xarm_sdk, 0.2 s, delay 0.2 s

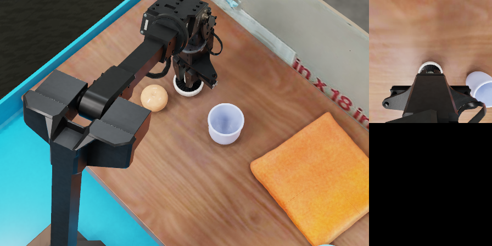R 333 110 36, -1 0 -100, -2 -100 0, 13. Camera 9 -188 840, 30 28 -91, 69 -73 0
arm.set_servo_cartesian([332.8, 109.9, 35.6, 179.7, 0.4, -1.2])
arm.set_gripper_position(194)

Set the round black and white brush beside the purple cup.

arm.set_servo_cartesian([331.8, 109.7, 35.4, 179.8, 0.3, -1.2])
arm.set_gripper_position(785)
